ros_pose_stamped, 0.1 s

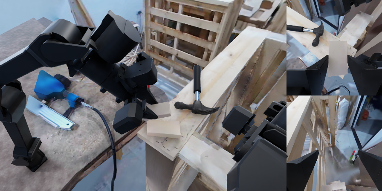R 334 -389 314, 79 -26 -56, -31 -95 1, 86. L 232 -120 351, 33 -63 -71, -89 -46 0, 36. Camera 3 -232 651, 60 37 -71, 52 -85 0
right_pose: {position: {x: 0.3340, y: -0.3893, z: 0.3140}, orientation: {x: 0.872, y: -0.137, z: 0.463, w: 0.076}}
right_gripper: {position: 0.0859}
left_pose: {position: {x: 0.2323, y: -0.1202, z: 0.3514}, orientation: {x: 0.790, y: -0.480, z: 0.327, w: 0.197}}
left_gripper: {position: 0.0359}

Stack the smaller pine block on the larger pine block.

right_pose: {position: {x: 0.3341, y: -0.3894, z: 0.3139}, orientation: {x: 0.873, y: -0.137, z: 0.462, w: 0.076}}
left_pose: {position: {x: 0.2323, y: -0.1203, z: 0.3513}, orientation: {x: 0.790, y: -0.480, z: 0.327, w: 0.197}}
left_gripper: {position: 0.0312}
